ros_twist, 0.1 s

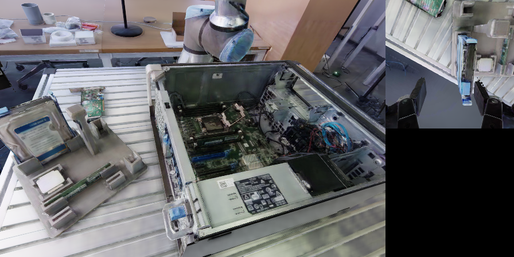R 489 323 212, 0 0 -100, -52 85 0, 64. Camera 269 689 418, -28 -64 -72, -95 29 12

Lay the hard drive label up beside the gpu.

twist: {linear: {x: -0.020, y: 0.034, z: -0.041}, angular: {x: 0.00, y: 0.00, z: 0.00}}
gripper: {position: 0.064}
